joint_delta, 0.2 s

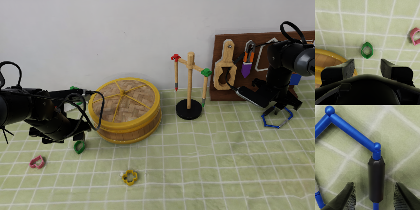R joints 4 139 -116 -11 63 -115, 513 -307 18, 14 -19 -97, 80 59 -1, 34. L joints -1 103 -61 2 31 -9, 396 283 64, 36 3 -93, -7 100 0, 50. Camera 18 20 539, 71 4 -70, -1 -100 -7

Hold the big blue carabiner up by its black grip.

R501502510497487505501
